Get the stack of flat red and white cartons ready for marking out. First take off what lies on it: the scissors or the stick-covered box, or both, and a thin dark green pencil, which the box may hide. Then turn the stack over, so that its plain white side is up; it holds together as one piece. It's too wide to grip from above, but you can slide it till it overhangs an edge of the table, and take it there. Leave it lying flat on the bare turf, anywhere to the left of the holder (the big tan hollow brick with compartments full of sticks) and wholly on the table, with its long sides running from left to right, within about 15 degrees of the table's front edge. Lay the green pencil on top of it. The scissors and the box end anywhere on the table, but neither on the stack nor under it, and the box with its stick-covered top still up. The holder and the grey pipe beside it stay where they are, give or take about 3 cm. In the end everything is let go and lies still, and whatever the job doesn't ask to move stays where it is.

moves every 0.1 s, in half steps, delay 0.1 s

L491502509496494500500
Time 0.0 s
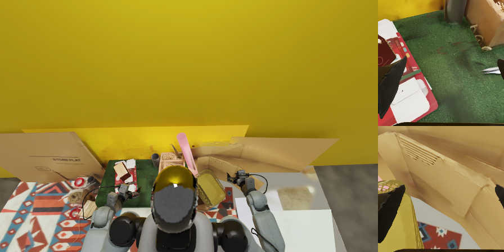C552 R578791375480556580597501524092e607747226 L412793354525558577595500469093e401736206

L481502516493486499500
L471498532490478498500
L462500541485470496500e462540546
L459498547485470496500e404490563
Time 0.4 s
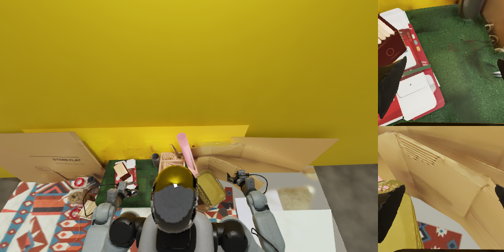C552 R578791375480556580597501524092e607747226 L406795358515564575599497484093e398741211

L461502544484472499500
L457508539482470500500
L458508541481470498500e407478595
L454506543482470500500e425494600
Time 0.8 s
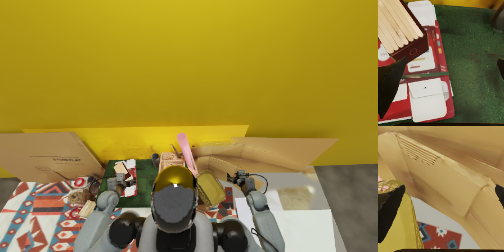C552 R578791375480556580597501524092e607747226 L397796367499573568599494508093e379738226

L451504545484468499500
L453504546483468497500
L452504546484468499500e434454618
L450504547484468499500e427414623
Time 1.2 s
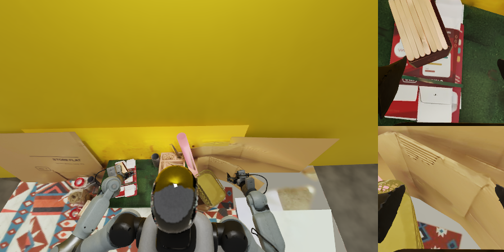C552 R578791375480556580597501524092e607747226 L388797375486582556594494532093e366738248

L450506538482470500500
L461504526489480501500
L469506522492486502500
L476510519491484500500e478414569
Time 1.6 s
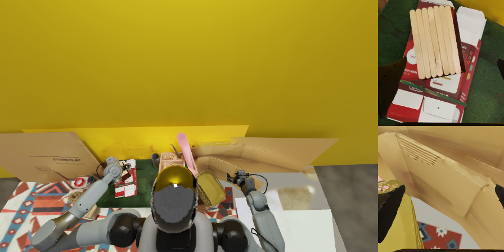C552 R578791375480556580597501524092e607747226 L381798381478587544587497549093e356723268

L470504521494484501500e481380579
L474506515494488501500
L476506510495492503500
L491508509497494499500
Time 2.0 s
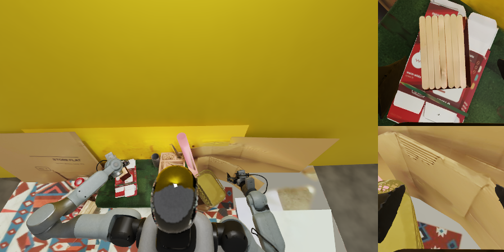C552 R578791375480556580597501524092e607747226 L376799384474589537582500557093e353711279

L493508508497494499500
L493510508
L495510507499496498500
L492510506497494499500
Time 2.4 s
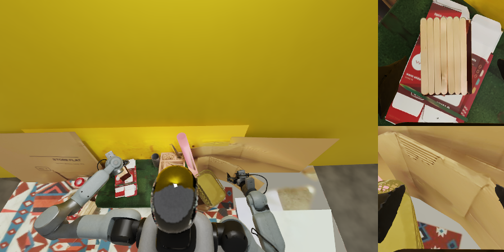C552 R578791375480556580597501524092e607747226 L375801386473590535580501560093e355720280

L494508505
L497504504e499492507
Le496484506
hold
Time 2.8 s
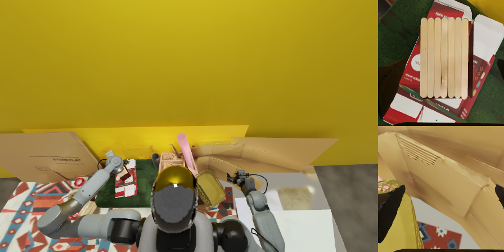C552 R578791375480556580597501524092e607747226 L374803386473590533579501561093e355722281

hold
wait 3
L500510500
L500520500
L500538500
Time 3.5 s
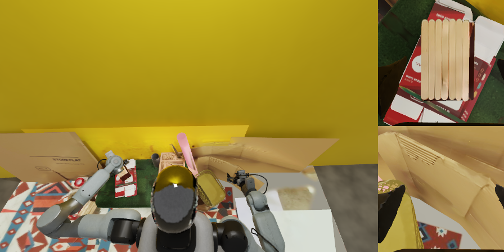C552 R578791375480556580597501524092e607747226 L374803387472590534579501561093e355722281

L498546501
L499536498
L499528498
L500526500e502504504
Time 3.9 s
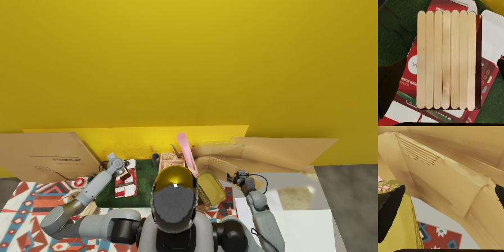C552 R578791375480556580597501524092e607747226 L373811387472590534579501562093e356727281

L501528497e502504504
L497518499
L498516501
L500512500
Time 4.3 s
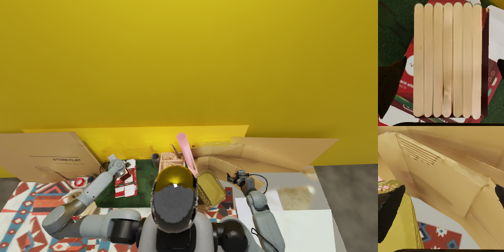C552 R578791375480556580597501524092e607747226 L373815387472590533579501562093e357728281

L500512500
L500512500
L502514499
L500512500
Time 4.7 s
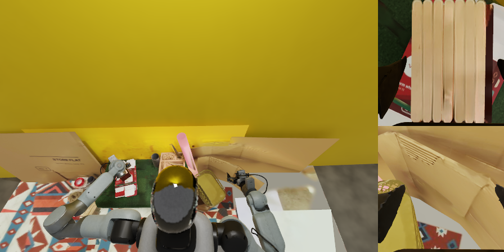C552 R578791375480556580597501524092e607747226 L373817387472590533579501562093e357729281

L502508499
hold
hold
hold
L500502500500502500465
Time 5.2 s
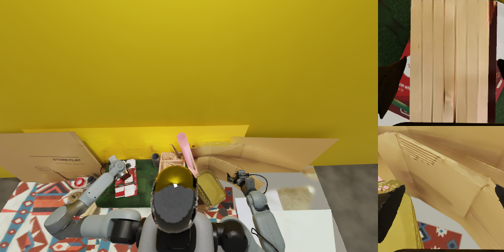C552 R578791375480556580597501524092e607747226 L373819387472590533579501562093e358730281

L500500500500502500465
L499500498498500501473
L499500498500500500486
L503502501500500500486
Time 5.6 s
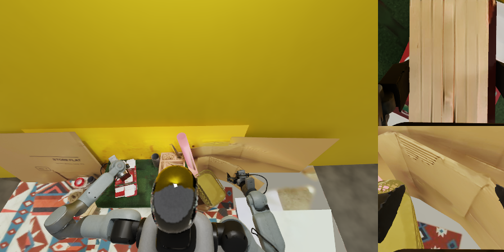C552 R578791375480556580597501524092e607747226 L373819387472590533579502561073e358730281

L499500498500500500486
hold
hold
hold
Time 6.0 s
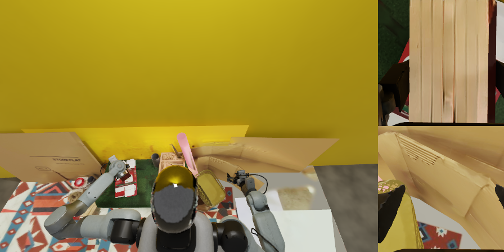C552 R578791375480556580597501524092e607747226 L373819387473590533579501561073e357729281

hold
L502478499500506500490
L504456498500510500490
L515438495501522502490
L529438486500532500490
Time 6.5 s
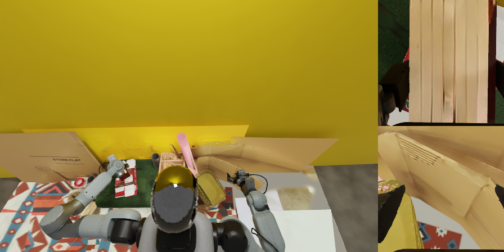C552 R578791375480556580597501524092e607747226 L374813386475590535582501557073e356722281

L538462477500538500490
L539486471501540502490
L542502463498540501490
L542502463496538502490
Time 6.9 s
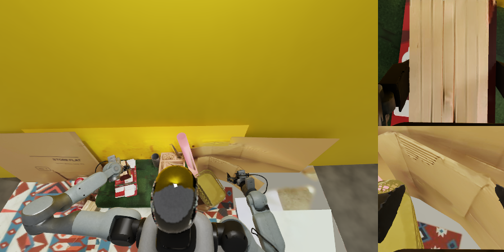C552 R578791375480556580597501524092e607747226 L381806383485590541595500533073e354694283

L542502463498538501490
L544502467500538500490e518434513
L540500469498538501490
L543502465498538501490
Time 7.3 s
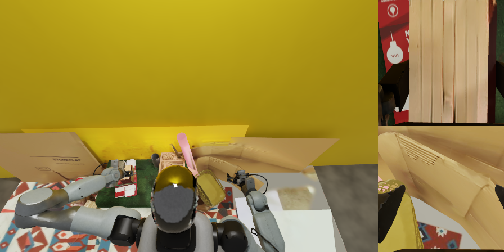C552 R578791375480556580597501524092e607747226 L391806377497590544600501505073e357678286

L543502465498538501490
L544502467500538500490
L542500468500536500490
L541502466497536499490
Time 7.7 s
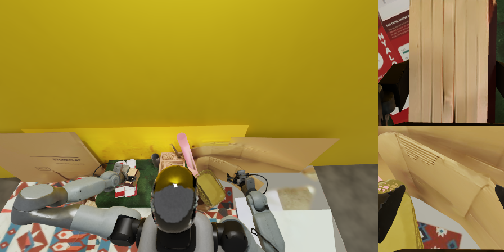C552 R578791375480556580597501524092e607747226 L400806371509590543597502476073e360670288

L542500468498538501490
L540500469500538500490
L544500467499538498490
L541502466498536501490
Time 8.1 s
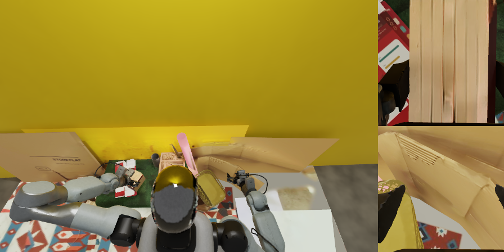C552 R578791375480556580597501524092e607747226 L409806365521590538587501450073e362666289

L543500470500536500490
L546500471500538500490
L541500471500538500490
L543498470499538498490
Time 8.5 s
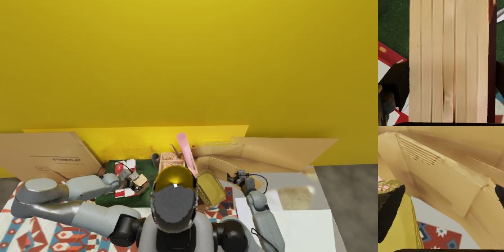C552 R578791375480556580597501524092e607747226 L418806358530590531569502428073e363665292

L543500470500538500490
L543500470500538500490
L545498469499538498490
L544498471500538500490
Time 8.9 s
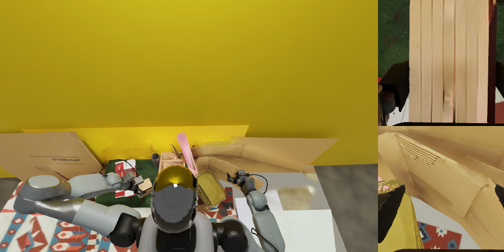C552 R578791375480556580597501524092e607747226 L428806352538590521546501411073e364665295

L543500470500538500490
L545500469500538500490
L543506470500538500490
L543512470499538498490
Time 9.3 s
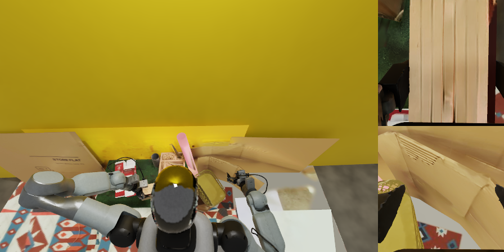C552 R578791375480556580597501524092e607747226 L437807345542590510520502402073e364667300

L531530478499526498490e493542530
L516542492500514500490e491548527
L506540495498508501490
L504532498501506502490
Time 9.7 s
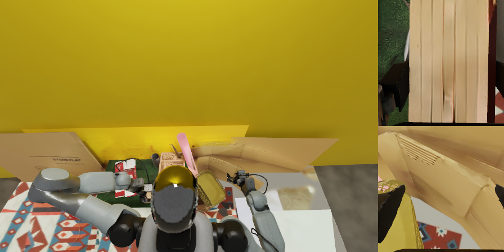C552 R578791375480556580597501524092e607747226 L443813341544590502502501400073e363673306

L502524499
L500520500
L497518504
L497516504500502500490
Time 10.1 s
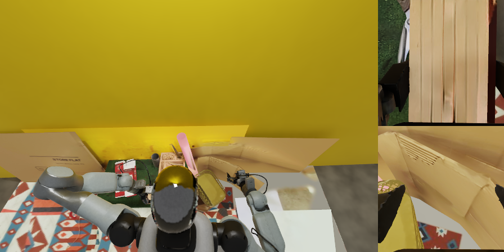C552 R578791375480556580597501524092e607747226 L444818340543590502501501400073e364677310

L499514503
L497512504
L496512502
L497512504
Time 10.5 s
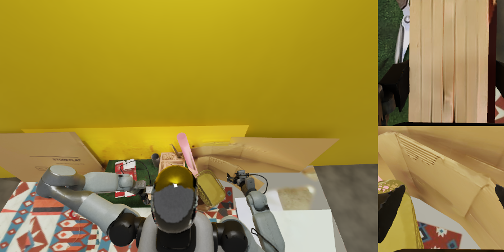C552 R578791375480556580597501524092e607747226 L444820340544590501500501400073e364679312

L497508504
L497502504
hold
hold
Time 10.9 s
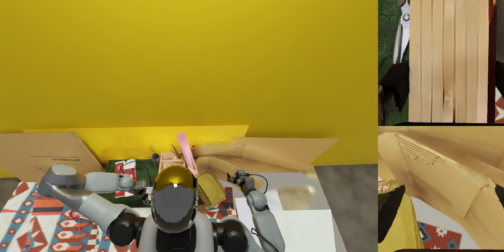C552 R578791375480556580597501524092e607747226 L444821340543590501500501400073e364680313

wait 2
L499500503500500500518
L499500503500500500518
L495478503500500500515
L493456504500498500506
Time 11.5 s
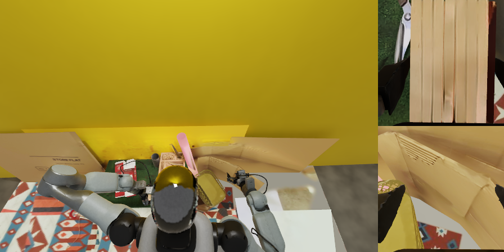C552 R578791375480556580597501524092e607747226 L443821341543590501499501400086e364678312

L467444514500496500500
L440442523500494500500
L427464534500492500500
L427488534501494502500
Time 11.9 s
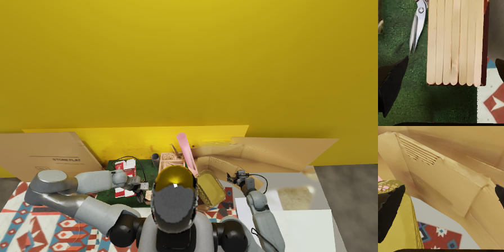C552 R578791375480556580597501524092e607747226 L435810344544590502502501400089e363671302

L427500532501494502500e496496478
L451500522e494502483
L452502524501494502500
L443500524500494500500
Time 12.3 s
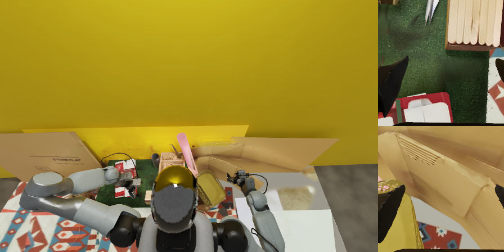C552 R578791375480556580597501524092e607747226 L423809349543590503505501400089e363669299

L430502530500492500500
L451502522
L451502522501496502500
L443500524500494500500
